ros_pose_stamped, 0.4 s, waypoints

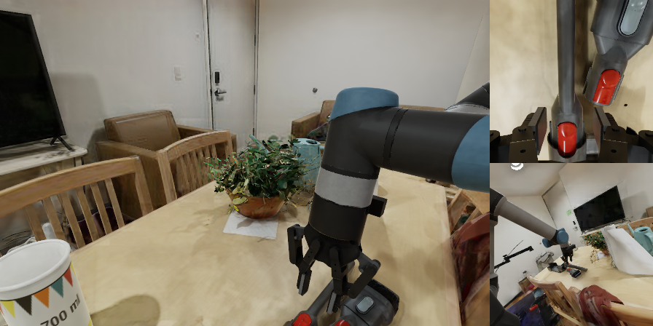R 507 245 90, -5 22 -97, -98 -18 1, 39. Camera 361 500 411, 74 -56 -37, -60 -80 0
pose: {position: {x: 0.5067, y: 0.2450, z: 0.0904}, orientation: {x: -0.763, y: 0.636, z: 0.092, w: 0.069}}
gripper: {position: 0.0388}

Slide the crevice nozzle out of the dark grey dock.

pose: {position: {x: 0.5130, y: 0.2282, z: 0.0458}, orientation: {x: -0.767, y: 0.640, z: -0.033, w: -0.027}}
gripper: {position: 0.0392}
